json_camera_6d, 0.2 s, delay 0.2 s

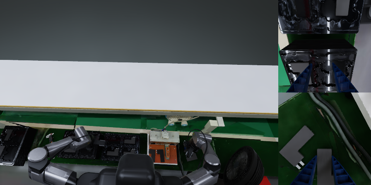R 423 509 1250, -13 66 74, -84 -47 28, 31. L -373 427 1157, 0 49 87, -5 87 -49, 44. Camera 1374, -1 -49 -87
{"right": {"position": [0.423, 0.509, 1.250], "rotation": [-0.529, 0.582, -0.618, -0.838, -0.470, 0.276], "gripper": 0.031}, "left": {"position": [-0.373, 0.427, 1.157], "rotation": [0.999, 0.040, -0.024, -0.046, 0.871, -0.489], "gripper": 0.044}}

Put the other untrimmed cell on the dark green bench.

{"right": {"position": [0.423, 0.519, 1.264], "rotation": [-0.530, 0.580, -0.619, -0.838, -0.469, 0.278], "gripper": 0.017}, "left": {"position": [-0.373, 0.427, 1.157], "rotation": [0.999, 0.042, -0.024, -0.049, 0.871, -0.489], "gripper": 0.044}}
